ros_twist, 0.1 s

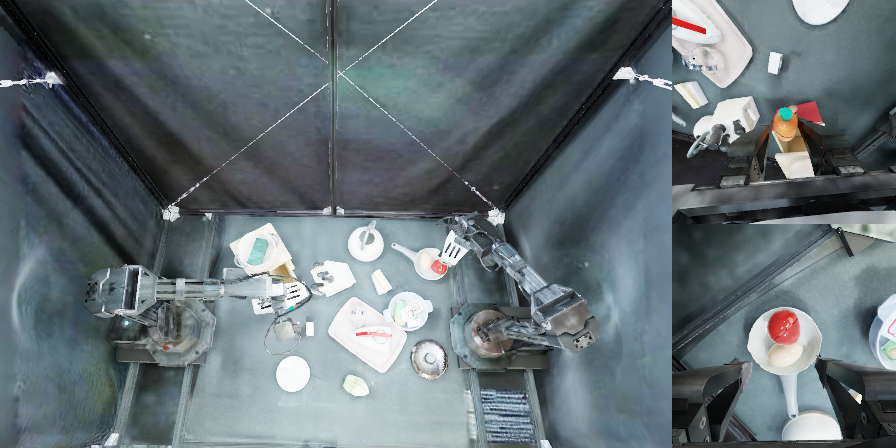R 224 -351 149, -2 -1 -100, -83 55 1, 55. L 69 123 145, 11 -15 -98, -30 94 -18, 33. Camera -228 -13 1246, 45 0 -89, 1 -100 0

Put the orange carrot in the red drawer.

right_twist: {linear: {x: 0.000, y: 0.000, z: 0.000}, angular: {x: 0.00, y: 0.00, z: 0.00}}
right_gripper: {position: 0.055}
left_twist: {linear: {x: 0.137, y: 0.063, z: 0.029}, angular: {x: -0.19, y: 0.08, z: 0.44}}
left_gripper: {position: 0.017}
